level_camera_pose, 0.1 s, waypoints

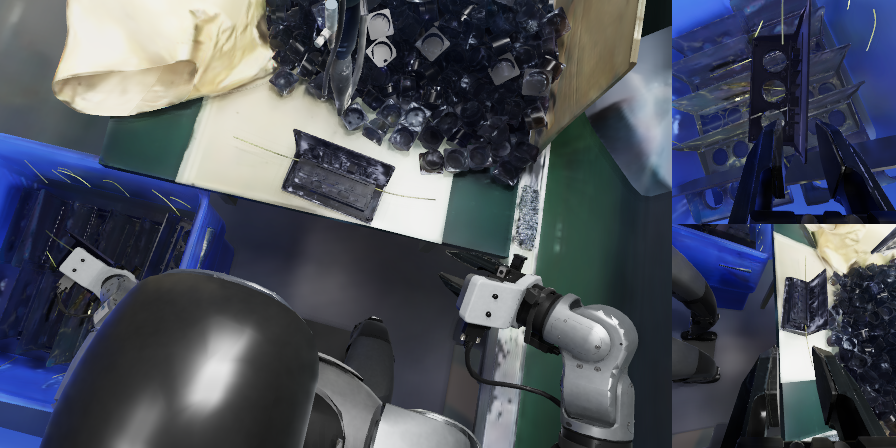R 142 544 70, -64 60 48, 27 -41 87, 25. L -438 824 91, -56 76 31, 55 6 83, 26. Camera 757, -1 97 23, 100 1 0
R536636268436560548527459587025 L390706273444576531555506583026

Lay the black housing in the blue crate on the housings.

R536636268436560548527459587026 L388687277444577532555505583026
